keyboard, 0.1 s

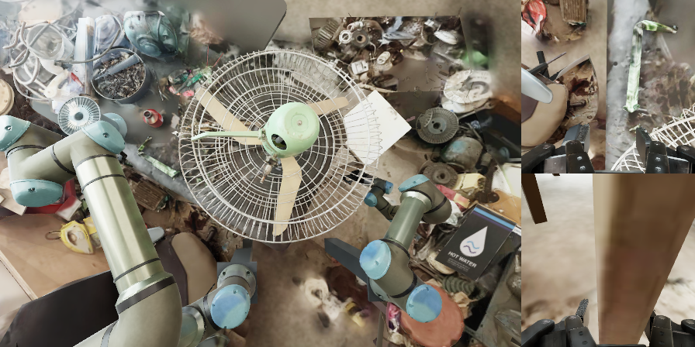R 573 1613 185, -67 61 43, 53 -2 85, 56. L -439 777 83, 27 95 -15, 50 0 87, 52. Camera 1006, 1 99 10, 100 -1 0

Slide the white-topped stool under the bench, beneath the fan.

R> a1 s1 x1
